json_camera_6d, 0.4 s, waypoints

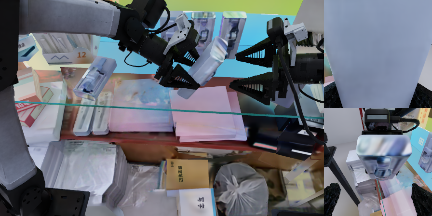R 162 -79 478, -91 -5 41, 31 -73 61, 93. L 85 -78 541, 86 48 15, -32 75 -58, 69. Camera 539, -5 -57 -82
{"right": {"position": [0.162, -0.079, 0.478], "rotation": [-0.270, -0.678, -0.683, 0.309, -0.733, 0.606], "gripper": 0.093}, "left": {"position": [0.085, -0.078, 0.541], "rotation": [0.391, -0.456, -0.799, -0.317, 0.748, -0.583], "gripper": 0.069}}

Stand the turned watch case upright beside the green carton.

{"right": {"position": [0.162, -0.090, 0.479], "rotation": [-0.263, -0.657, -0.706, 0.324, -0.750, 0.577], "gripper": 0.094}, "left": {"position": [0.085, -0.078, 0.541], "rotation": [0.391, -0.457, -0.799, -0.317, 0.748, -0.583], "gripper": 0.049}}
